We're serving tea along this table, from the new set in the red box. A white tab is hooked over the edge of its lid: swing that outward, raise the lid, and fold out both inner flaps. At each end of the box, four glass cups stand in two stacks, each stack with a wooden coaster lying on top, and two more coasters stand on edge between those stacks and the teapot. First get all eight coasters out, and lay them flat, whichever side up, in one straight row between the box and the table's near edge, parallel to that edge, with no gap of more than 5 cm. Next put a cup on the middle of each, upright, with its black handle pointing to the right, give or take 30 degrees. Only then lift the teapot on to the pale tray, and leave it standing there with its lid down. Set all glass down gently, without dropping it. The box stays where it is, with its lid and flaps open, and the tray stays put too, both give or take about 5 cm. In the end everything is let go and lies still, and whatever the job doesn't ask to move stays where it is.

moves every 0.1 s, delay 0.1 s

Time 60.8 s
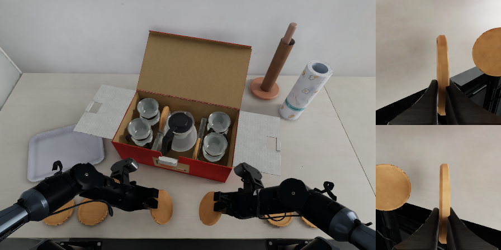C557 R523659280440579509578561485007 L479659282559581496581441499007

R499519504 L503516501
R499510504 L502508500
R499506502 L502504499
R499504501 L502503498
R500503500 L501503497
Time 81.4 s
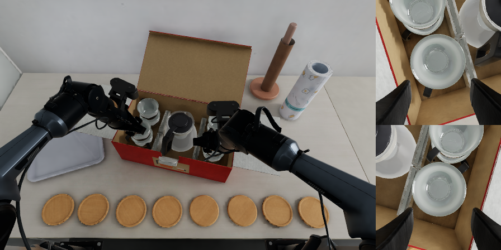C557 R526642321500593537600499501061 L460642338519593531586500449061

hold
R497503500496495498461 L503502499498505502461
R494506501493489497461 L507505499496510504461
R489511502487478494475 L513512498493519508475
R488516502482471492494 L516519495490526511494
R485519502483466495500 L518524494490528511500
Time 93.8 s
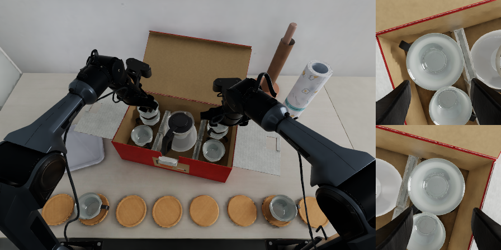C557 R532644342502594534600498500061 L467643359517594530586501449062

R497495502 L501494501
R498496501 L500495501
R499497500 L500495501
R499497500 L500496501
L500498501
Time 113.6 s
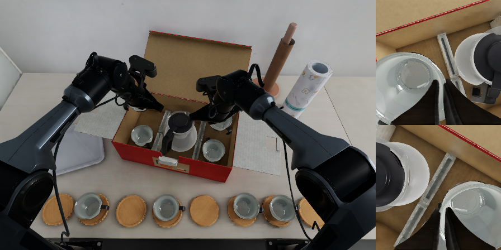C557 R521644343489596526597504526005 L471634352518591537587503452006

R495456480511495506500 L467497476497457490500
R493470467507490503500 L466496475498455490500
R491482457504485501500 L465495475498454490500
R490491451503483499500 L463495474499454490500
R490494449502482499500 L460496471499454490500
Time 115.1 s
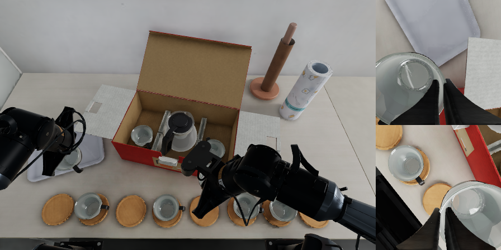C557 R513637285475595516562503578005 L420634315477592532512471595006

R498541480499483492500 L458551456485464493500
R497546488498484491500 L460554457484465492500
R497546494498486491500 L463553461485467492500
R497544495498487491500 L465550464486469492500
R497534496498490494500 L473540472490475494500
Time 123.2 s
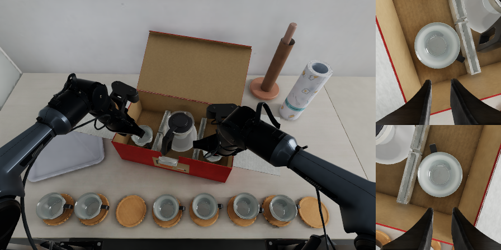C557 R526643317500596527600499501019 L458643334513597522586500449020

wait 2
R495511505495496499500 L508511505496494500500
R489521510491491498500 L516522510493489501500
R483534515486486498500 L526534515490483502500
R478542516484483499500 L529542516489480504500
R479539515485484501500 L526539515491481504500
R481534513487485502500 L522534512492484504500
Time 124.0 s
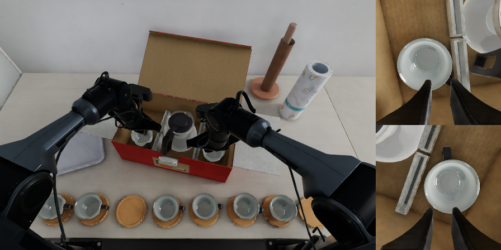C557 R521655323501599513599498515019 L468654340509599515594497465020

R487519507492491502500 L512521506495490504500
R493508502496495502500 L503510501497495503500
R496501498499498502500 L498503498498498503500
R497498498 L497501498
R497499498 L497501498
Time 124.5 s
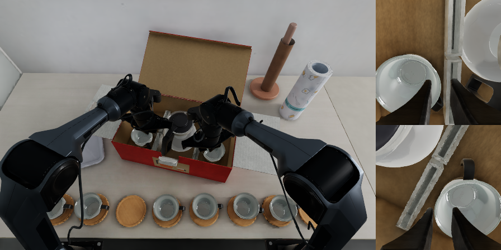C557 R518662326499600504597500524019 L473661343505599512597498476020

R498499498 L497502497
R498499499 L497501497
R499499499 L498501498
hold
hold
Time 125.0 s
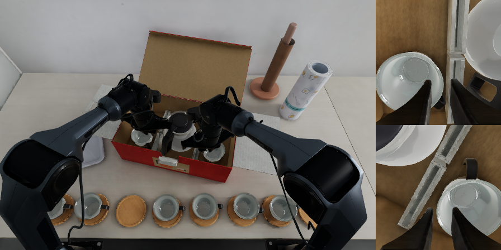C557 R517662326498600504597501525019 L472661342503599511597499476020

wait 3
R500506498496500497500 L499507498497500501500
R500512497493500495500 L499513497493500503500
R500516498494500496500 L499517497494500503500
R500519498496500497500 L500517499497500501500
R498513499 L501510501
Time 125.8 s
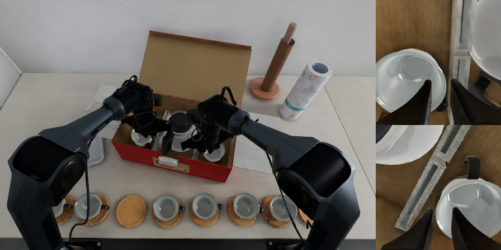C557 R518664326500600500597500525019 L471665341500600505597501476020

R498508500 L501505501
R498506500 L501502502
R498505500 L501501502
R498505500 L501501502
R498505500
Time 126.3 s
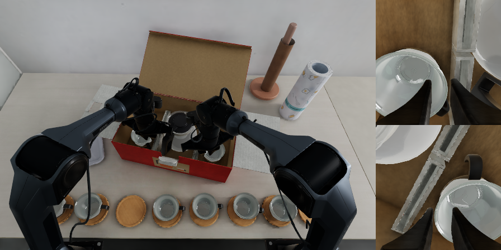C557 R518666325502600498597499525019 L471667341500600504597501476020

R498504500
R498502500
hold
hold
hold
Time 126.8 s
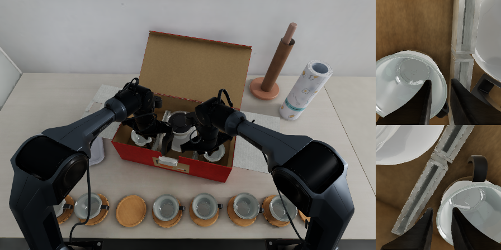C557 R517667325502600497597499525019 L471667341500600504597501476020

hold
R500500500500500500495 L500500500500500500495
R500500500500500500495 L500500500500500500495
R500500500500500500492 L500500500500500500493
R500500500500500500494 L500500500499500500494
R500500500500500500495 L500500500500500500495
R500500500500500500495 L500500500500500500495
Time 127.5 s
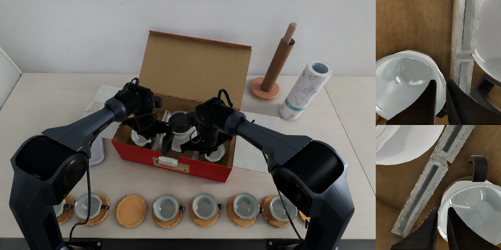C557 R517668325502600497597499525009 L471667341500600504597501476009

R500500500500500500495 L500500500500500500495
R500500500500500500495 L500499500500500500495
R500500500500500500495 L500500500500500500496
hold
R500490501503500503506 L500493500502500499506
R500479501506500505500 L500486500505500498500
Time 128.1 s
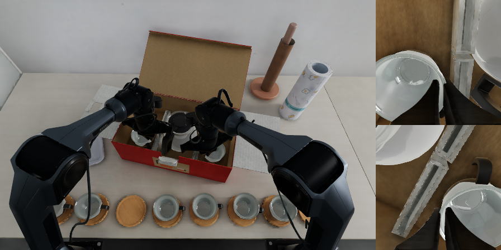C557 R517668325502600497597499525005 L471667341500600504597501476005

R500463502510500507500 L500479500507500497500
R499449503513500510500 L501471502509500496500
R499439503515500511500 L501463504511500495500
R500434503516500512500 L501458504512500494500
R501433503517500512500 L501454503512500494500
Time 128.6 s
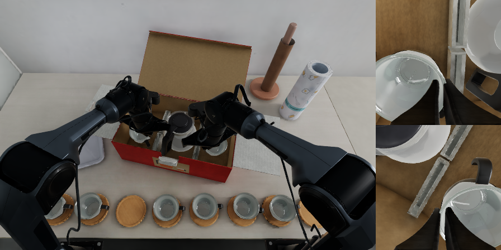C557 R517652325492599511597505526005 L471659341504599512597499476005

R501432503517501513500 L501452503512500494500
R517442496514508512500 L501452502512500494500
R531451490512514511500 L501451502512500494500
R551470481507524510500 L501452496511497494500
R563484476502529508500 L500454489509494493500
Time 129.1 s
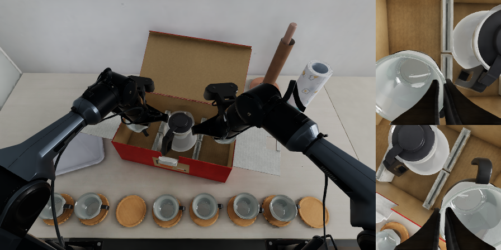C557 R520631323479593530596515522005 L472644341511596525597496476005

R570493473500533507500 L497467474504486492500
R571495472499533506500 L496481461500481491500
R572495470500533505500 L495492451496477490500
R572496469501533503500 L494495449496476490500
R572498467503533501500 L493495449496475490500
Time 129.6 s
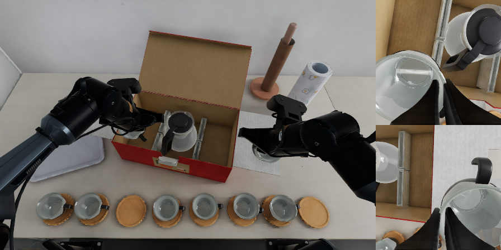C557 R550627310487591540593525474005 L470633328515594532599485497005

R572499467504533498500 L493495450497475489500
R574499467505533496500 L492498450496475490500
R574499467506533494500 L491501450495475490500
R573502467505533494500 L490512455493476494500
R572505467504532494500 L490523459491477497500
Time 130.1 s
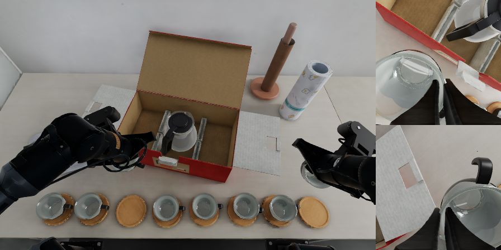C557 R577626298507588546573527437005 L468632309517593532592474529005

R559524473495533501500 L491535468489480502500
R544541482489533508500 L492541475488482505500
R528557492484532516500 L493545481487485507500
R519568497480532520500 L494548485487487508500
R513565499480528519500 L496545487488488508500
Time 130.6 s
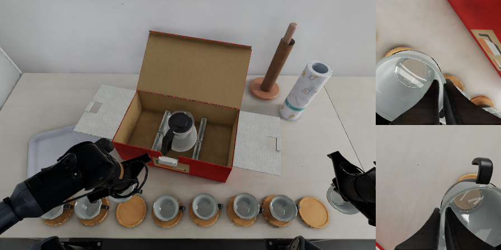C557 R599641288518595526529520406005 L464648294504598517579486559006

R511560500481525518500 L498542488489489507500
R509545500486519513500 L500533490491491505500
R507533500490515509500 L500525492493493503500
R504517501495509505500 L501514495496496502500
R503507500498505502500 L501507497
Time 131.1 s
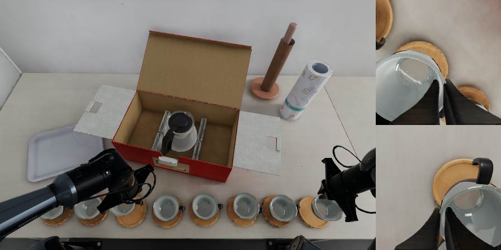C557 R602662288501600500500500400005 L462662290494600505572501569006

R502501501 L501503498
R502499501 L501502499
R502499501
R502499501
R502499501
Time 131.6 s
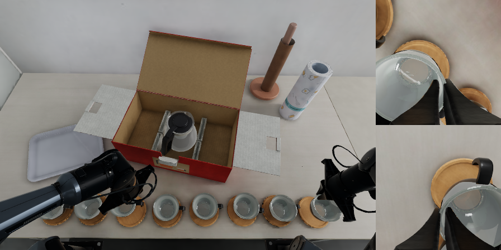C557 R602664288498600498496498400005 L462664290493600503571503570006

R502499501
hold
hold
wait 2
R498510500 L500510497
R496520500 L501520495
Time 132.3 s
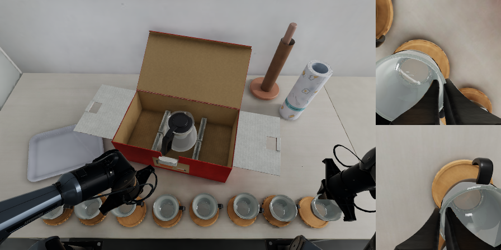C557 R603664288499600498496498400005 L462664290493600503571503570006

R496521500 L501520495
R496517499 L502514498
R496512499 L502509500
R496510498 L501507501
R496507498 L500505501
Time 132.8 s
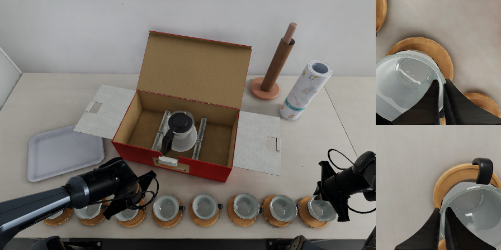C557 R603670289499600499494499400005 L463670288493600503571503570006

R496505497 L499502501
R496504497 L499501500
R496503497
R496503497
R496503497
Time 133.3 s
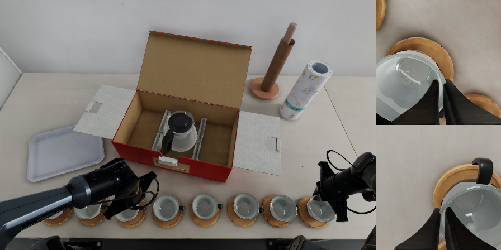C557 R603671289499600499494499400005 L463671288493600503571503570006

R497502498
R498502498
R498502498
R498501499
R498501499
R499501499
R499501498
R499501498
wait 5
L500496500
L501492500
L504494499
L507496499
L507498500
L505501501
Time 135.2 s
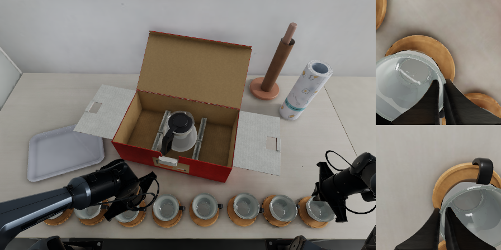C557 R602671289499600499495499400005 L463671288493600503571503571006

L505501502
L505500502
L504500501
L504500501
L504500501
L504500501
L504500501
L504500501
L504500501
L504500501
L504500501
L504500501
L504500501
R499501499500500501515 L504500501500500499515
R499501499500500501515 L504500501500500499515
R500499500500500500509 L504499501500500499509
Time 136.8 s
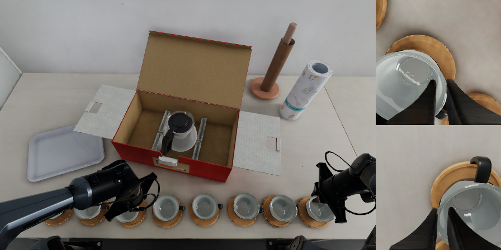C557 R602672288499600498495498400010 L463672287492600503571503571011

R503497504 L504498502
R504497504 L503497502
R504497504 L503497502
R503486504 L503481502
R502475503 L502466501
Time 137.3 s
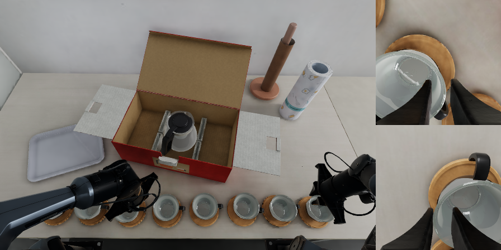C557 R601672288498600498495498400019 L464672288492600503571504570020

R501469501 L500450501503505498525
R500468498 L498442500505511497525
R493473497502491499540 L499443503511522493512
R486478498505481498540 L500447505516530490500
R479479498509470496540 L505453518518537490500
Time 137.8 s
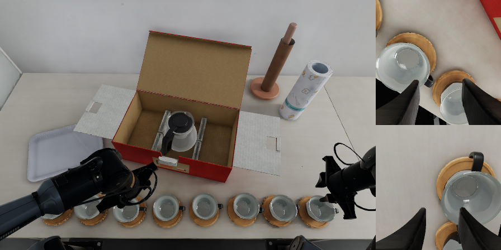C557 R602662289499600501496501400034 L466654290500599510577493564044

R472480498511463496540 L510457531519541492500
R466481496512457494534 L518469549516539498500
R463481495513454493517 L526479562513537501500
R462482492515451490500 L530490570511534505500
R462483491515449489500 L530496573509533507500
